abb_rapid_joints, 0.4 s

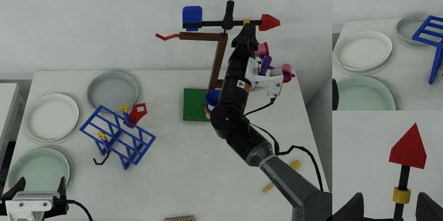R joints 34 95 -79 75 -55 9, 469 -184 411, 95 -30 11, 4 -20 -98, 43. L joints -1 14 -14 2 25 -2, 191 301 208, 93 4 -36, 2 -100 -6, 88. Camera -12 5 912, 50 0 -87, 0 -100 0
T_ROB_R: MoveAbsJ [33.9,94.8,-79.4,74.5,-55.0,8.6], vmax, fine, tool0;
T_ROB_R: g_MoveTo 43.0;
T_ROB_L: MoveAbsJ [-1.3,14.3,-14.3,1.8,24.7,-1.7], vmax, fine, tool0;
T_ROB_L: g_MoveTo 88.1;

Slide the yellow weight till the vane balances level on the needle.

T_ROB_R: MoveAbsJ [32.3,96.5,-81.6,77.1,-50.3,12.9], vmax, fine, tool0;
T_ROB_R: g_MoveTo 44.3;
T_ROB_L: g_MoveTo 88.4;
